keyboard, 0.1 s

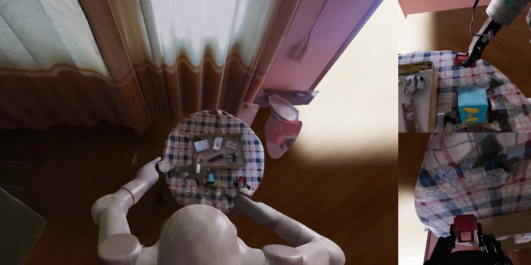R 246 1287 291, 15 87 46, -95 1 31, 31. L 76 1237 307, 92 38 -9, -10 1 -99, 42. Camera 1353, 2 91 42, 100 -2 0

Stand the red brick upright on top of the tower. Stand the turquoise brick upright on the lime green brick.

R> x13 L> d4 f6 x12
